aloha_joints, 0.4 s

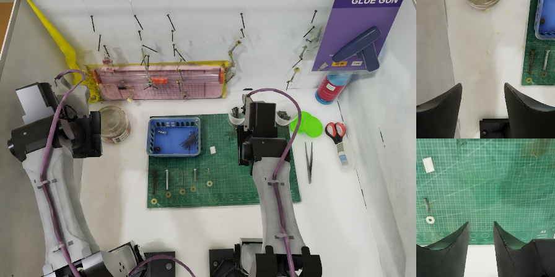R joints -4 71 52 -43 -2 -3, 266 -165 114, 46 0 -89, 0 -100 0, 28. L joints 21 78 77 -65 10 19, 269 236 207, 46 -1 -89, -1 -100 1, 51. Camera -26 -32 920, 40 -3 -92, -5 -100 1
[0.375, 1.354, 1.351, -1.127, 0.176, 0.340, 0.59, -0.066, 1.246, 0.899, -0.750, -0.031, -0.059, 0.33]

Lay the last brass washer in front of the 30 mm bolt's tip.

done
